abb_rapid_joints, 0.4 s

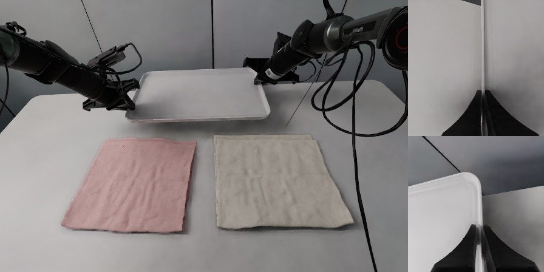R joints 8 139 -105 24 27 -2, 591 -180 59, 57 28 -77, -4 -93 -36, 9. L joints -5 121 -75 -44 25 25, 485 197 65, 45 -34 -82, 1 -92 39, 4. Camera -1 -26 432, 70 3 -72, 0 -100 -5
T_ROB_R: MoveAbsJ [8.4,138.6,-105.4,24.3,26.5,-1.8], vmax, fine, tool0;
T_ROB_R: g_MoveTo 8.6;
T_ROB_L: MoveAbsJ [-4.8,121.1,-75.3,-44.2,25.0,25.4], vmax, fine, tool0;
T_ROB_L: g_MoveTo 4.1;

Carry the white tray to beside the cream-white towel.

T_ROB_R: MoveAbsJ [8.2,137.6,-106.3,23.8,26.6,-1.8], vmax, fine, tool0;
T_ROB_R: g_MoveTo 0.0;
T_ROB_L: MoveAbsJ [-5.1,120.1,-75.7,-44.7,24.1,25.9], vmax, fine, tool0;
T_ROB_L: g_MoveTo 0.0;
